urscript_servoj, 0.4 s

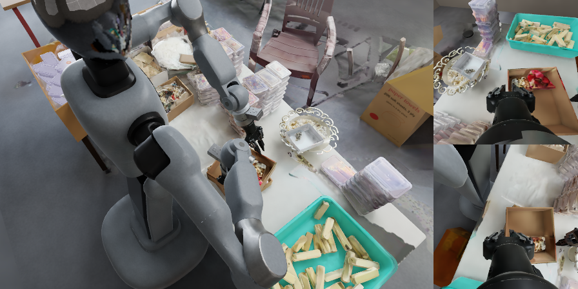R joints -40 18 -33 133 -17 -35 -62, 220 -198 140, 3 19 -98, 94 32 9, 17. L joints 157 83 -83 -89 -102 23 -12, 435 -178 139, 20 -47 -86, -95 -31 -5, 22. Camera -106 -595 1220, 31 43 -84, 82 -58 1
servoj([-0.7064, 0.3102, -0.5814, 2.3255, -0.2881, -0.6130, -1.0895]) # right
rq_move(214) # right
servoj([2.7442, 1.4481, -1.4507, -1.5542, -1.7749, 0.4061, -0.2086]) # left
rq_move(200) # left

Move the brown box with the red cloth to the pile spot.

servoj([-0.7401, 0.3430, -0.6129, 2.2707, -0.3190, -0.5958, -1.0446]) # right
rq_move(216) # right
servoj([2.7868, 1.4787, -1.4113, -1.5030, -1.7575, 0.3641, -0.2041]) # left
rq_move(201) # left
